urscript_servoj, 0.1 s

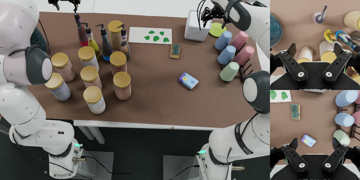R joints 1 0 5 -98 1 97 10, 553 -339 308, -4 2 -100, -5 -100 -2, 88. L joints -4 8 -1 -85 0 95 -5, 614 396 330, 2 1 -100, 6 -100 -1, 88. Camera -196 18 1077, 44 2 -90, 5 -100 0
servoj([0.0141, 0.0053, 0.0793, -1.7174, 0.0213, 1.6936, 0.1727]) # right
rq_move(0) # right
servoj([-0.0777, 0.1413, -0.0152, -1.4817, 0.0059, 1.6622, -0.0887]) # left
rq_move(0) # left

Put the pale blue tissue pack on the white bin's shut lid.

servoj([0.0124, -0.0333, 0.0778, -1.8027, 0.0274, 1.7519, 0.1028]) # right
